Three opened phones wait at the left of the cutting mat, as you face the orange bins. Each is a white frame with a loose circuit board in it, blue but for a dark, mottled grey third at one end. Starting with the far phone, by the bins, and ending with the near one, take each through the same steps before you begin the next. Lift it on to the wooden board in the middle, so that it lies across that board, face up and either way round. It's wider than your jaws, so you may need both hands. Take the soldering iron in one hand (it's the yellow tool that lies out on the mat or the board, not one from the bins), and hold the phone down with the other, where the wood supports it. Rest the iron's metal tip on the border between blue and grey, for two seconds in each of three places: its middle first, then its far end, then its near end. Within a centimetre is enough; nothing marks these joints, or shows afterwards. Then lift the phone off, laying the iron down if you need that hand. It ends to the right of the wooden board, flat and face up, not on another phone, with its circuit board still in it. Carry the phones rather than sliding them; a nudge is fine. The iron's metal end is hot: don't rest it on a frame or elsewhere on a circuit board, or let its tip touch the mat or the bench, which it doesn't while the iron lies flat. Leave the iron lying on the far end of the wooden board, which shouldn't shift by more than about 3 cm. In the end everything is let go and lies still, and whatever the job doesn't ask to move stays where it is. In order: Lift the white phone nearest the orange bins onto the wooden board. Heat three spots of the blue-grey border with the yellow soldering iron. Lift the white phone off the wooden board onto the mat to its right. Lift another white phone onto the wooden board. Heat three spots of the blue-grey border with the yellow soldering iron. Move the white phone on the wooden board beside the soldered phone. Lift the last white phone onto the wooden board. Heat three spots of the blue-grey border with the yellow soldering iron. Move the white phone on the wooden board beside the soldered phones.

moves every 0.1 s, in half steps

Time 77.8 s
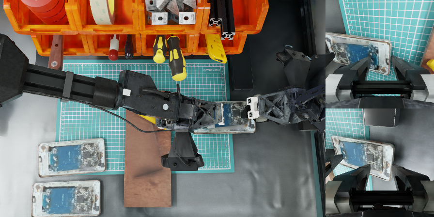C580 R562667275458591498591542502040 L530669274539592500408539499040

R501514504 L518484509498498491500
R499508502 L516482509498498491500
R499506502 L514484508500500492500
R499506504 L516482509498500491500
R499506504 L516484511498500493500
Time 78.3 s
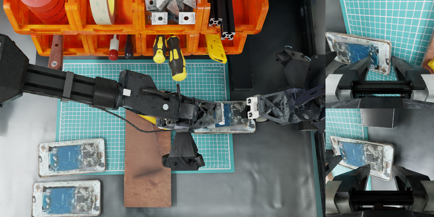C580 R562667275458591499591542503040 L531669274539592500408539499040

R498504501 L514482508500500492500
R498506501 L514482510500498492500
R498506501 L514484510500498494500
R499506502 L514484508498500491500
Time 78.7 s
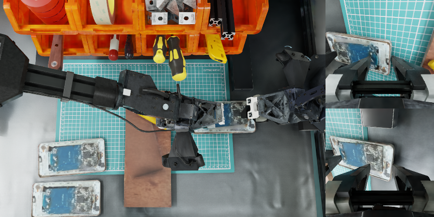C580 R562667275458591499591542503040 L531669274539592500408539498040

R498504501 L514482508500500492500
R498504501 L514484508500500494500
R499508502 L514484510500500492500
R501514502 L512488510500500494500
R510510503 L502490509500500494500
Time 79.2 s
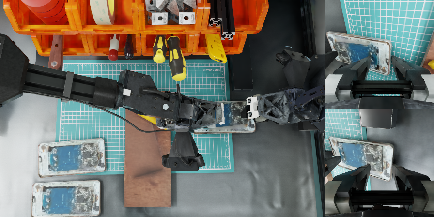C580 R562668275458591499591542502040 L531669274539592500408539499040

R518502501 L495492509500500494500
R522490502 L489478509500500494500
R524482503 L487464509
R520466502504500495500 L488430507
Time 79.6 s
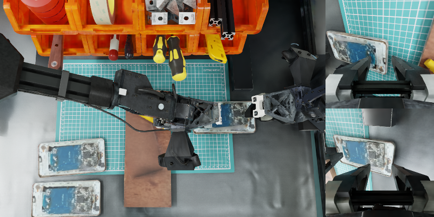C580 R564664275456590498590544502040 L529668274540591500409540499039

R514452502502502494500 L495394505
R481462486502502494500 L473404492
R453480474500502494500 L452430480498498493500
R440494469 L436456470
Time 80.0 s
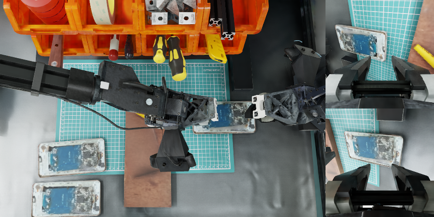C580 R559657273457590499590543501040 L523658273540591500409540497039

R434500467 L430470460
R428502467 L426476461
R426504467 L423482462
R426506467 L423482464
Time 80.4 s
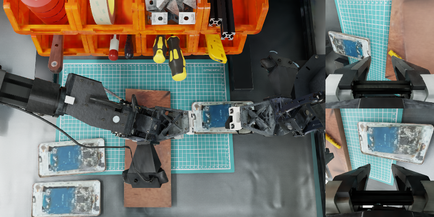C580 R547656266458591498591542502040 L510657266541591500409541497039

R426506469 L423484464
R426504469 L423486464
R424504468 L423488464
R425504471 L421490463
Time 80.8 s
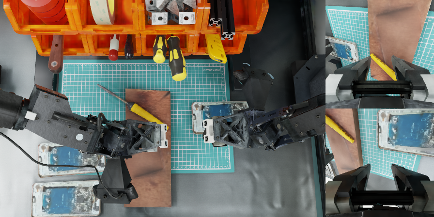C580 R534656260458591498591542502040 L497656260541591500409541497039

R425506471 L420490465
R426506473 L420494467
R424506475 L419496469
R424504475 L419496469
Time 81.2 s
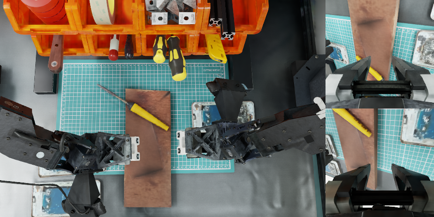C580 R521656255458591498591542502040 L484656253542591500409542496039

R423506478 L416498472
R420506482 L415500476
R421506486501500498500 L416502481
R419508492501498498500 L414504486502500499500
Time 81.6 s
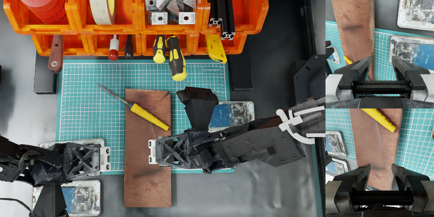C580 R507657251459591498591541504040 L470656249542591499409542496039

R418508496 L413508490
R417506500 L412508494502500501500
R416508504500498500500 L413508501502498501500
R414510509 L411512506
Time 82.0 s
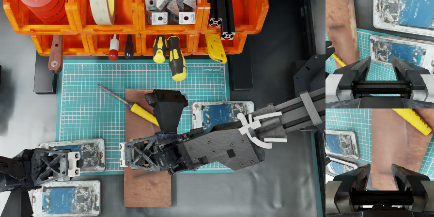C580 R493658250459591498591541506040 L455657247543590500410543494039

R416508512500498500500 L412512509502498501500
R422508513500498500500 L417518508
R431510510 L427518509
R442510509498498501500 L439518510504500501500
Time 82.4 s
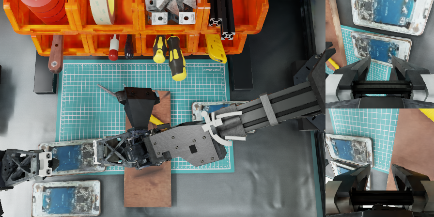C580 R480661252460592497591540507040 L442659246543590500410543492039

R453506505 L449516511
R465502505 L464514511
R474504503 L472516511
R476504504 L475518509
